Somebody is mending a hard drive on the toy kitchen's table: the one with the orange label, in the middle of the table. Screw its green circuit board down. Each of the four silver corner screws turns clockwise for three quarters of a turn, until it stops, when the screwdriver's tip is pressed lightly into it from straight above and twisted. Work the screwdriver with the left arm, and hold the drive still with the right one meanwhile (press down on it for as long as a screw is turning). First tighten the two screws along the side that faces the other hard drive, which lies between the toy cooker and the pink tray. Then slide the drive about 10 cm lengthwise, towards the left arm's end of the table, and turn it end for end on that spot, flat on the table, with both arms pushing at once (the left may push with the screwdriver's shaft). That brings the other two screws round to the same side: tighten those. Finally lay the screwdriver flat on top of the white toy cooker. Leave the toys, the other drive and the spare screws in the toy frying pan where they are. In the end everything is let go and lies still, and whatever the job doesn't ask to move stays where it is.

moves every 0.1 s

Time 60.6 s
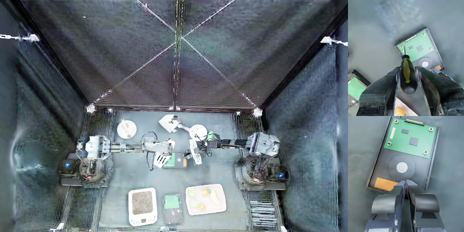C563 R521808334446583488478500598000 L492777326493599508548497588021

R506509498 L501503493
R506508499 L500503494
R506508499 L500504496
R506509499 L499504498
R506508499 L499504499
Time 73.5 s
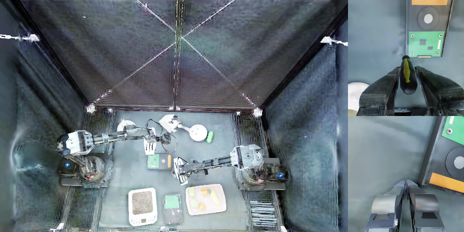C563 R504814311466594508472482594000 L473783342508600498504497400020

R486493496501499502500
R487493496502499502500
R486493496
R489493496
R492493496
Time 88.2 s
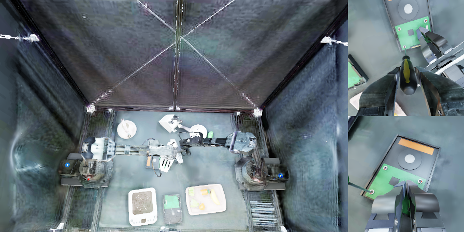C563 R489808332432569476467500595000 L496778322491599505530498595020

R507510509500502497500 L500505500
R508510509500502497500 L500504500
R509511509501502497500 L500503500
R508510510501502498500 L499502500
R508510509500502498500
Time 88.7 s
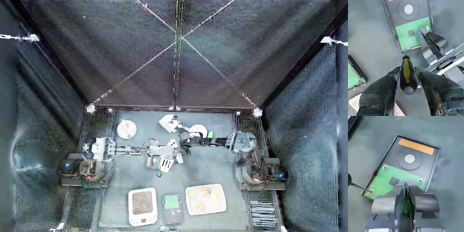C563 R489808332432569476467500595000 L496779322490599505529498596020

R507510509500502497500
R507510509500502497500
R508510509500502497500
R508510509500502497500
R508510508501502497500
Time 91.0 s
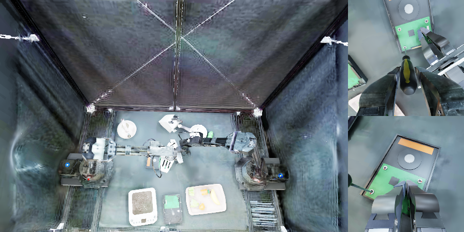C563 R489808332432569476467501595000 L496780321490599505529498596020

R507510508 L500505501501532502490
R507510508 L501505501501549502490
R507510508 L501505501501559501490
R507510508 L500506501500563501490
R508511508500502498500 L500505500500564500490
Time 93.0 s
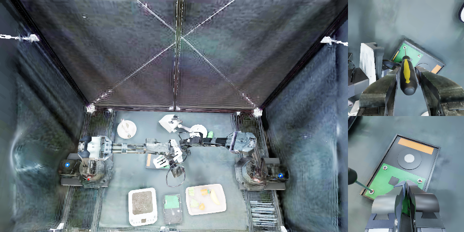C563 R489808332432569476468500595000 L496780319502600491410498457020

R507511509 L498505501499562502490
R507510509 L499505501499562502490
R508511508 L499505502499563502490
R507510508 L499505502499559502490
R508511508500502498500 L499505501500554501490
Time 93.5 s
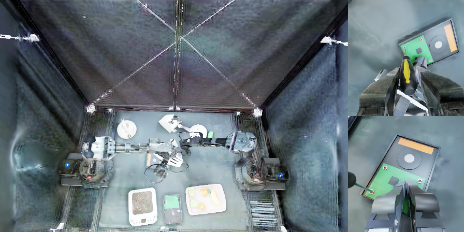C563 R489808332432569476468500595000 L495780320492599493415497552020

R507510508 L500503501500541501490
R507510508500502497500 L501500501500529501490
R507510508500502497500 L501499501500520502490
R507511508500502497500 L501497500500516501490
R508510509 L501494500500512500490
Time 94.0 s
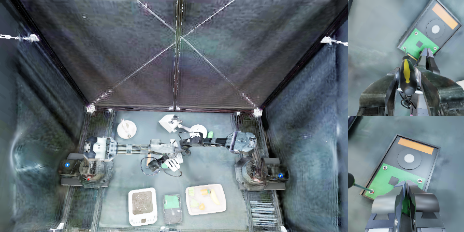C563 R489808332432569476468500595000 L495780320488599496442496582020

R507510508 L501492501500508500490
R507510508 L502488506500504500490
R507510508 L502486511
R508512508500502497500 L503489509
R508512508500501497500 L503492508
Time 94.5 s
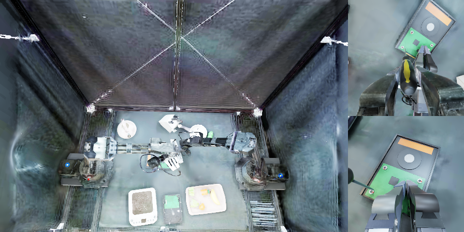C563 R489808332432569476468500595000 L495777322486599497447495585020

R508510508 L503494506
R508511508500502497500 L503496504
R508511507500502497500 L502497503
R508511508500502497500 L501498502
R507510508
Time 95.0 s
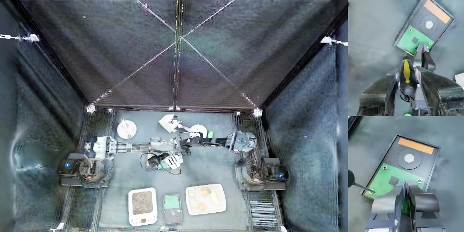C563 R489808332432569476468500595000 L496776323487599497447496585020

R507510508
R507510508
R507510507
R507510508
R507510507
R507510508
R507510508
R507510508 L500500500502477500490
R507510508 L500500501505453501490
R507510508 L500500499506439502490
R507510508 L500500498506437502490
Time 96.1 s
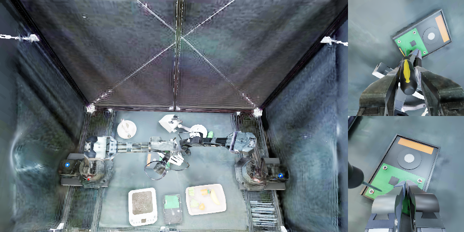C563 R489808332432569476468501595000 L495776324488599497409490541020

R506510508 L500501498506437502490
R507509507 L501500496506438502490
R507509508 L501499496506438502490
R507510507 L501500495506438502490
R507511507 L502500495506438502490
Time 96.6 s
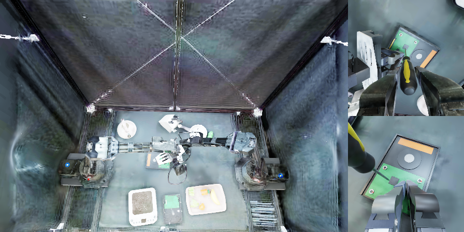C563 R489808332432569476468501595000 L495776323488599497419488442020

R507510508 L502499496506438502490
R507510508 L502499496506438502490
R506510508 L502499497507438502490
R507510508 L502499498507438502490
R506510508 L502499499507437501490
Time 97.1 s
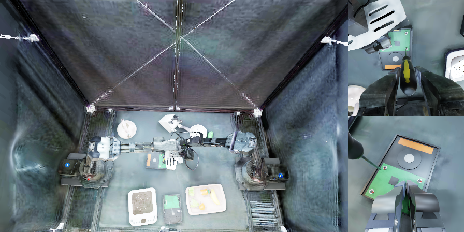C563 R489808332432569476468501595000 L496776322487599497507498400020

R507510508 L502500500507437501490
R506509508 L502499500507437501490
R507510508 L501500501507437502490
R507510508 L501499501507437502490
R507510508 L501500502507437502490
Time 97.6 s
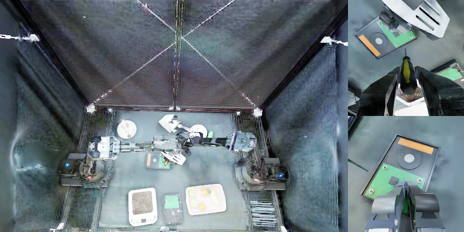C563 R489808332432569476468501595000 L497776322487599496588510454020

R507510508 L500500502507436502490
R507510508 L500500502508436502490
R506510508 L498499501508437502490
R507510508 L497498502508437502490
R507509508 L497497501507437502490
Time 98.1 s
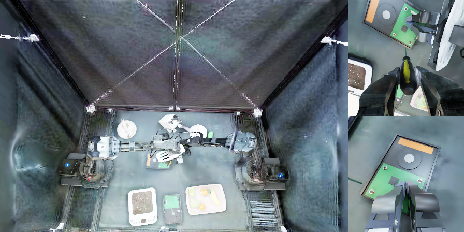C563 R489808332432569476468501595000 L497777323487599496584513553020

R507510507 L497496501507437502490
R507510508 L497496501507437502490
R507510508 L484497503507459501490
R507510508 L475497504507482500490
R507510507 L472497504506495500490
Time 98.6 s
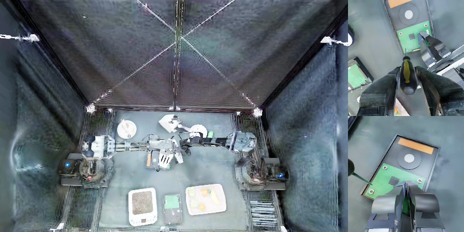C563 R489808332432569476468501595000 L493776324487599499532505595020

R507510508 L480497502504498500490
R507510508 L483499501504499500490
R506510508 L484499500504499500490
R507510508 L484499499505499500490
R507510508 L486500499504499500490
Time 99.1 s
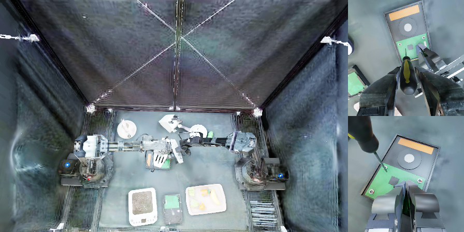C563 R489808332432569476468501595000 L487776326488599503529501596020

R506509508 L488500498504499500490
R506510508 L490500498
R506510508 L494501497
R506509508 L495505494
R507509508 L496506494
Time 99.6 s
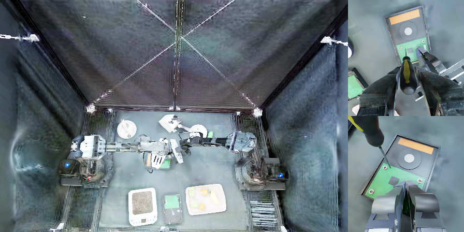C563 R489808332432569476468501595000 L485776326488599505528498596020

R507509508 L496505494
R507510507 L497503495
R506510508 L496503496
R507510508 L497502497
R507510508 L497501497
R507509507 L496502498
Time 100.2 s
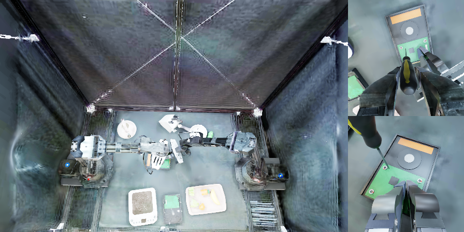C563 R489808332432569476468501595000 L484777325488599505528498596020

R507510508 L497501498
R506509508 L497500498
R507510508 L498500498
R507510508
R506510508
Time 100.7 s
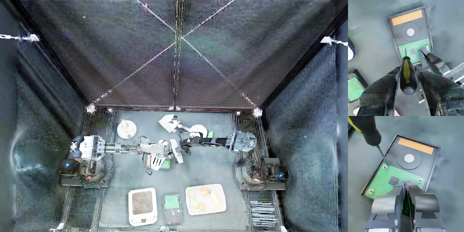C563 R489808332432569476468501595000 L484778324487599506529498596020

R507510508
R507510507
R507510508
R506510508
R507510508
R507510507
R507510507 L500500498
R507510508 L501501495
R507510508 L501503493
R507510508 L500504493
R507510507 L500504495
R507510508 L500504498
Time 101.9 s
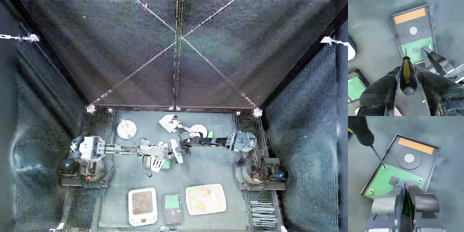C563 R489808332432569476468501595000 L484778322488599506529497596020

R507510508 L500505499
R507510507 L500505500
R507510507 L500504500
R507510508 L500504500
R507510508 L499504500
R507510507 L500504500
R507510508 L500503499
R506510508 L500503499
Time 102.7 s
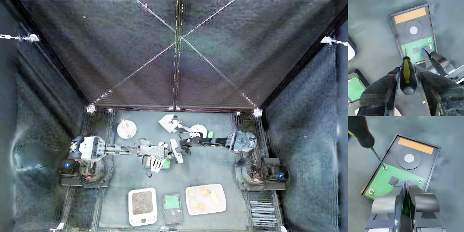C563 R489808332432569476468501595000 L484779322488599506529497596020

R507510508 L500502500
R507509507
R507510508
R507510509
R507510508
R507510508
R507510508
R507510508
R507510508
R507510508
R507510508
R507510508
R507510508 L500501500
R507510508 L500503500
R506510508 L500503500
R507510508 L500502500
R507509508 L500502500
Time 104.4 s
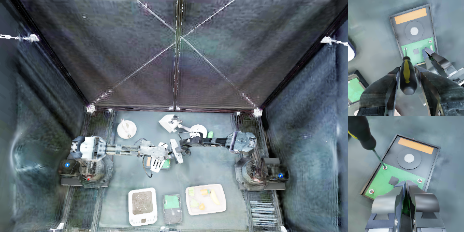C563 R489808332432569476468501595000 L484780322488599506529498596020

R506509508
R507510507 L500503499
R506510508 L499504500
R507510508 L500505501
R507510508 L501505501499500500490
R507510508 L500506500499516501490
R507510508 L500505501499532501490
R507510507 L499506502500549502490
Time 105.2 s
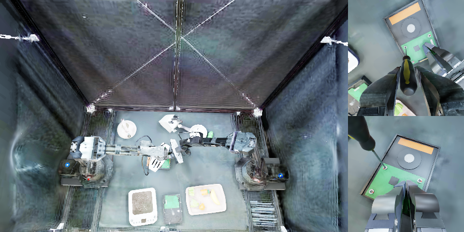C563 R489808332432569476468501595000 L485780322490599508553499585020

R507510508 L500505502501558501490
R506510508 L500506501501563501490
R507510508 L501505502501564501490
R506509508 L501505502501564501490
R507509507 L500506502501563501490
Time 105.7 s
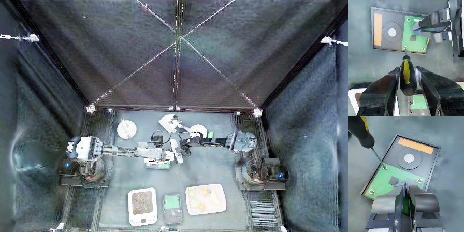C563 R489808332432569476468501595000 L485780322500599512600500500020

R507510507 L501506501501563500490
R507510508 L501505500500563500490
R507510508 L501506500500563500490
R507510508 L501506501500562500490
R506510508 L501506501500562500490
